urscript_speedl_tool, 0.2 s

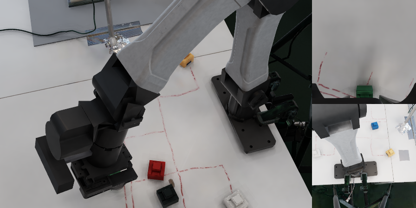R -81 688 291, -28 95 -17, -51 0 86, 54. Camera 721, 0 84 55, 100 0 0

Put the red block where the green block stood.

speedl(in_tool([0.007, -0.011, -0.122, 0.14, 0.00, -0.28]), a=5)
rq_move(69)
